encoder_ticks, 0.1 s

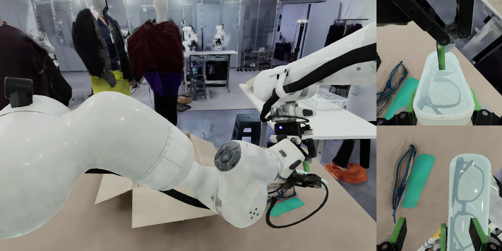R joints 8 10 1 -106 -1 86 59, 453 -338 124, -50 -10 -86, -62 -65 43, 83. L joints -61 35 -4 -100 -15 193 -12, 391 -344 129, 39 -74 -55, -63 -65 43, 58. Camera -103 -29 558, 90 4 -43, 3 -100 -3
2136,2164,2063,838,2035,3029,2722,83,1353,2448,1999,913,1877,4242,1906,58

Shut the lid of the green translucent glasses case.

2130,2155,2058,839,2032,3016,2713,83,1353,2447,1999,913,1876,4242,1907,19
